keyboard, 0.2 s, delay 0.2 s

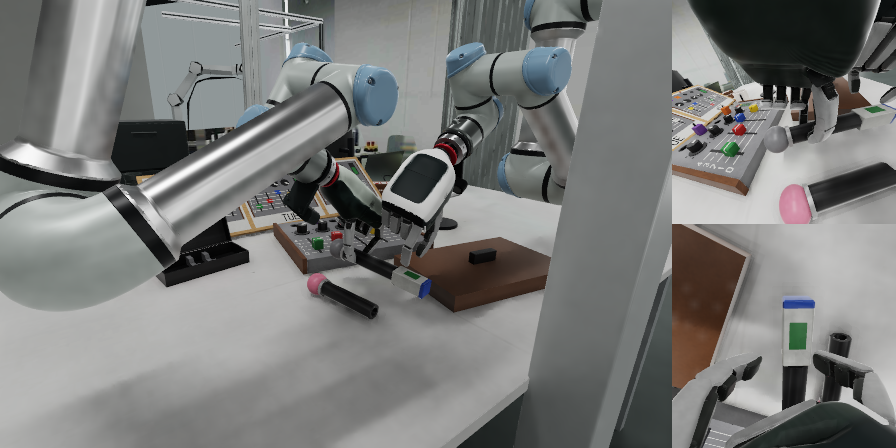R 154 282 666, -13 99 11, -66 0 -75, 46, tips 29 101 207, 30 160 208, 11 102 144, -14 105 142, -31 108 141. L 52 315 739, -5 100 5, 66 0 75, 29, tips -29 97 211, -32 141 212, -14 98 148, 10 103 143, 26 109 141. Camera 398, 0 31 95, 100 0 0

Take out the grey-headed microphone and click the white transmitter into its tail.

R> d4 r7 w5 z8 L> x29
